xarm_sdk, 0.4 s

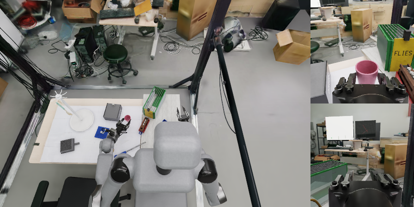R 496 -148 166, 97 24 -9, 24 -97 0, 40. L 421 275 97, 84 -36 -40, -40 -92 -1, 47. Camera -105 30 1365, 47 1 -88, 1 -100 -1
right.set_servo_cartesian([496.1, -148.0, 166.1, 178.5, -84.9, 15.3])
right.set_gripper_position(384)
left.set_servo_cartesian([421.4, 274.9, 96.8, -178.3, -66.2, -25.2])
left.set_gripper_position(460)

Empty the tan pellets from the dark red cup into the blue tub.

right.set_servo_cartesian([496.1, -148.0, 165.9, 178.6, -84.9, 15.3])
right.set_gripper_position(391)
left.set_servo_cartesian([417.5, 302.9, 89.2, -180.7, -65.1, -19.4])
left.set_gripper_position(349)
